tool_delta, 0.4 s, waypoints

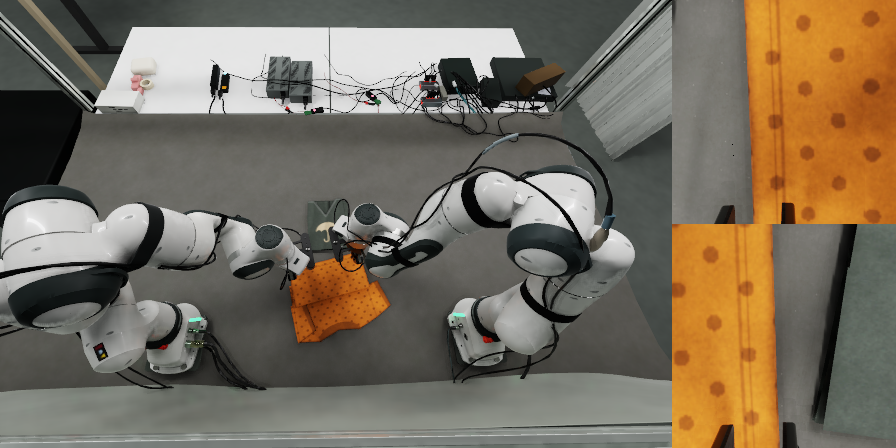R 82 1023 314, -4 100 -1, -25 0 97, 27. L -146 1017 256, 5 100 1, 25 0 -97, 27. Camera 1060, 2 92 39, 100 -2 0

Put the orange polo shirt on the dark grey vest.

R505501521500501500499 L505498530500499499501
